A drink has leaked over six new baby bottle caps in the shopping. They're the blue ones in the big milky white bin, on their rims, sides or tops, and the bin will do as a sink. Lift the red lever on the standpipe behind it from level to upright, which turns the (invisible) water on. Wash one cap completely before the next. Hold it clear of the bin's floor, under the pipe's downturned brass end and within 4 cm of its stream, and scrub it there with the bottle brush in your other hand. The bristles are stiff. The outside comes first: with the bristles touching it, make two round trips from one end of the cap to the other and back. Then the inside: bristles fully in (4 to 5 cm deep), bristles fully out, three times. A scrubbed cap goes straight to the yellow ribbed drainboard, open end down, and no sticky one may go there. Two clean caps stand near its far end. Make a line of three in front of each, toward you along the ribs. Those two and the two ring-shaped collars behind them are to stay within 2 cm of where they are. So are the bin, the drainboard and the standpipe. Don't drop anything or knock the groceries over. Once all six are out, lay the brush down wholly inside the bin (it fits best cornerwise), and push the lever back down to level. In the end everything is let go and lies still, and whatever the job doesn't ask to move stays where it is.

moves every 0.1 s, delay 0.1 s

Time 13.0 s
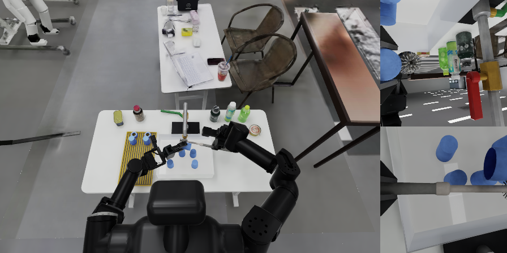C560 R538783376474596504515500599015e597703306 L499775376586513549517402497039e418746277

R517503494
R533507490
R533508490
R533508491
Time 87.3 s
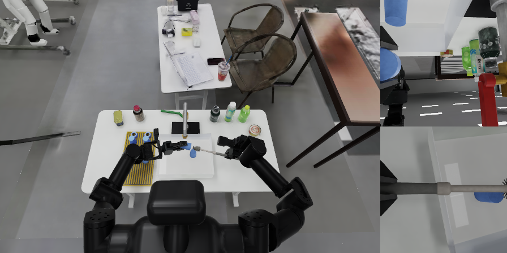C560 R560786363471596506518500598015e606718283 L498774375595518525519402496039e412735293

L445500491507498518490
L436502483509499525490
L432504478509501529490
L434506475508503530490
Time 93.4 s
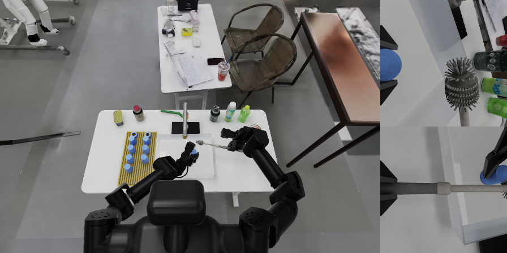C560 R565787375471596504514500599015e600717292 L512803378539564567587500450039e429743288

L499502499500500501484
L500502499500500501484
L500501499500500500484
L497497495
L495493491
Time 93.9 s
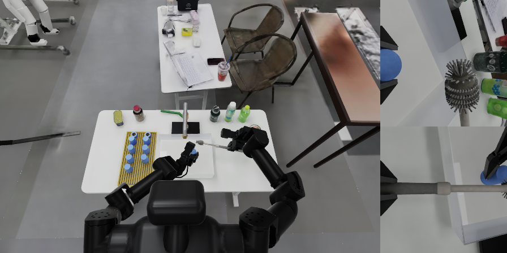C560 R565787375471596504514500599015e600717292 L512803377539564567586500450039e427743287

L491486487498499493490
L488481484496498487490
L485482487494496481490
L488484490492495475490
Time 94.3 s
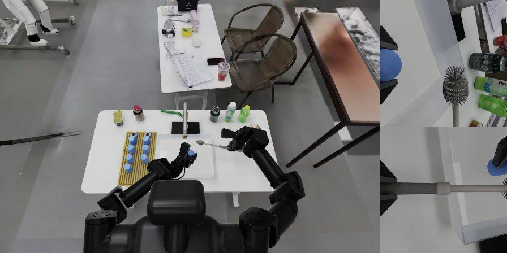C560 R565787375471596504514500599015e600717292 L509796372548559564586482452039e420744281

L489489494491494474490
L490492497491493474490
L492492500491494473490
L491493501490494474490e497503487
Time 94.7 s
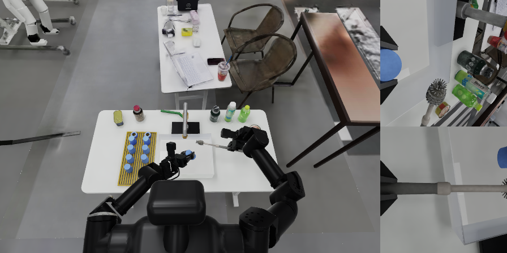C560 R565787375471596504514500599015e600717292 L506790370565544562573443463039e416746273

L491490504488494475490
L491486506488495475490
L489480510487494475490
L490477512486495475490
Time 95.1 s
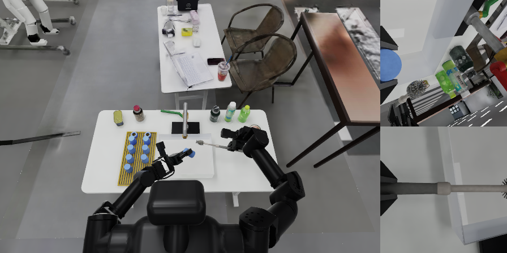C560 R565787375471596504514500599015e600718292 L503783372575528561547414481039e416747270

R489498502 L489478513490495478490
R478496504 L488482512492494481490
R475495504 L492489507494496486490
R481496504 L495494505496497490490
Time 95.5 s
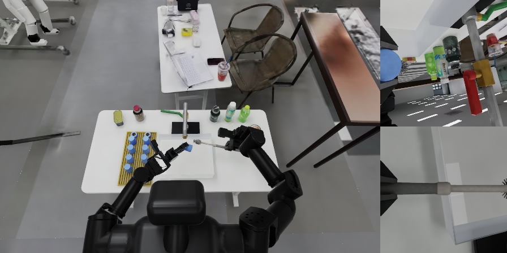C560 R559787376471596504514500599015e598718293 L499775377577514563521402495039e417748269

R491498502 L498497503498499495490
R496499501 Le496499502
hold
hold
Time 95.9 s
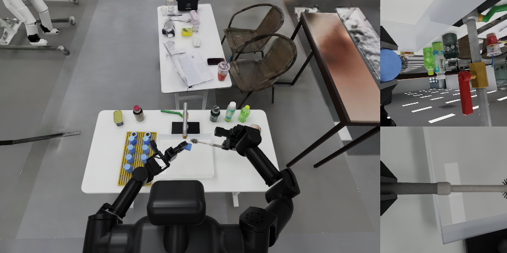C560 R557786377471596504514500599015e597719294 L499775377577511563517402497039e417748270

hold
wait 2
R498500494500501501490
R496500488501502502490
R496501487
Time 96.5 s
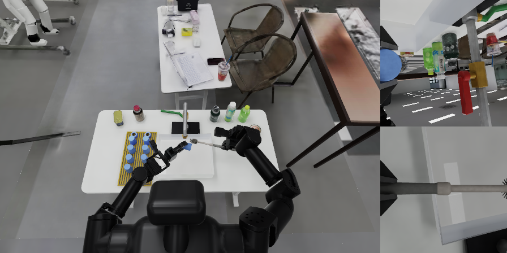C560 R556786375470595505515499599015e597719293 L499775377577511563517402497039e417748270

R498501489
R486498497
R474496502
R465494505
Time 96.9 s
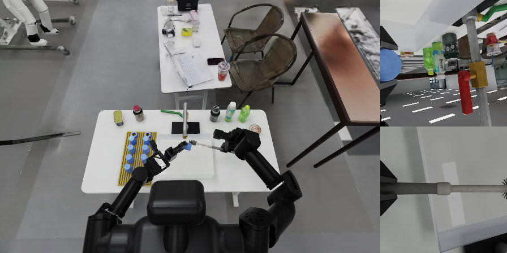C560 R551786373470595505516500599015e597720293 L499775377577511563517402497039e417748270

R465493505
R466493504
R467493504
R494498499
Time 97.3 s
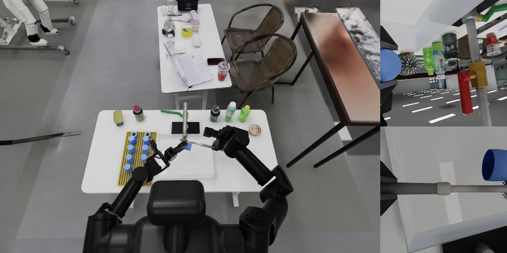C560 R538783375470595506516499599015e593721296 L499775377577511563517402497039e417748270

R520503494
R533507491
R532508492
R531508492
